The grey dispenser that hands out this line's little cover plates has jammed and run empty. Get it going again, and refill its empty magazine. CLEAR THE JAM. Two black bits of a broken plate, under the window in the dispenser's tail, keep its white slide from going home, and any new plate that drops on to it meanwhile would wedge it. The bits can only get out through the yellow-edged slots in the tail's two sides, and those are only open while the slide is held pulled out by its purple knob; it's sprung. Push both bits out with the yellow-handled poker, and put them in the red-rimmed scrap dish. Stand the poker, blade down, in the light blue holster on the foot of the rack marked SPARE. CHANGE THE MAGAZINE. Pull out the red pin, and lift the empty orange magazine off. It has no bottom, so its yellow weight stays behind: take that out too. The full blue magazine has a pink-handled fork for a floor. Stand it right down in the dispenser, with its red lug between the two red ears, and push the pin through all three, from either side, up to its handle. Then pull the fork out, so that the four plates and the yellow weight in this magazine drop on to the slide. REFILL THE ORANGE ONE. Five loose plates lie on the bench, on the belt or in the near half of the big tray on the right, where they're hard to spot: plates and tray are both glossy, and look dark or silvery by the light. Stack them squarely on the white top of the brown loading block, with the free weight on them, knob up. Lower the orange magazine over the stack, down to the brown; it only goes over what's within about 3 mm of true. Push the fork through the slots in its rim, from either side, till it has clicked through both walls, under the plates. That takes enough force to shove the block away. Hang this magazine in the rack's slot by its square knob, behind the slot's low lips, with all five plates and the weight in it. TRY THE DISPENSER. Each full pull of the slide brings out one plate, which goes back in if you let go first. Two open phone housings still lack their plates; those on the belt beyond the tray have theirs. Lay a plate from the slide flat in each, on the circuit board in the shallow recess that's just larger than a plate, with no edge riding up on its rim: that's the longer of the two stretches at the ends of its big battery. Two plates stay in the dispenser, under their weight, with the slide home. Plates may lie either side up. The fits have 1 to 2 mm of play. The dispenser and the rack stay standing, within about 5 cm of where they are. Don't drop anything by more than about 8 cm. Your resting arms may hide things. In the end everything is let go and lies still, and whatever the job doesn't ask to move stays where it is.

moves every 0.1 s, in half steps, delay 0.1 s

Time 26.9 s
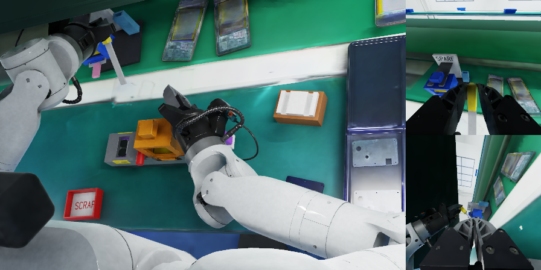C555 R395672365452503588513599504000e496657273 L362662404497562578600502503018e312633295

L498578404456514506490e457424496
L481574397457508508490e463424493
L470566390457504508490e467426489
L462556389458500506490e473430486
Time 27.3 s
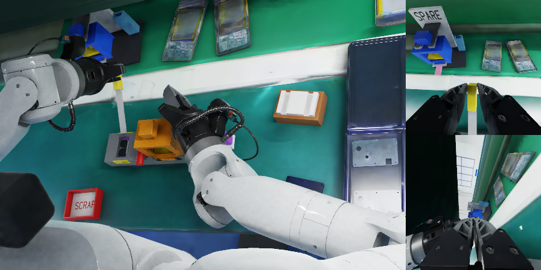C555 R395672365452503588513599504000e496657273 L361680380500586551600505492018e303617294

L456546393460498505490e478434484
L457536401464494505490e483440485
L460526411468494505490e487450485
L465518427474494504490e491460487
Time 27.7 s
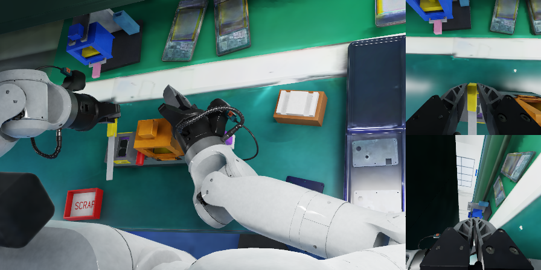C555 R395672365452503588513599504000e496657273 L354687361497596528600505494018e299606291

L473510446482494504490e493470489
L485504469490496501490e497482492
L493502491e498492496
hold
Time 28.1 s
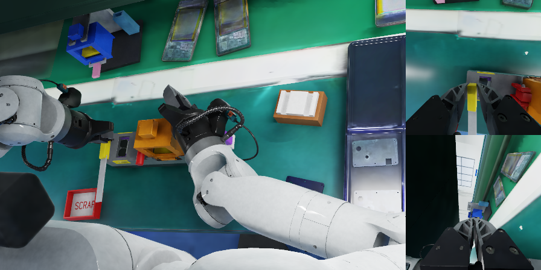C555 R395672365452503588513599504000e496657273 L350689352495598517600506497018e298600290

hold
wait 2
R502500502500500498500 L500506500
R506500501 L502510500
R506500501502500498500 L506514497
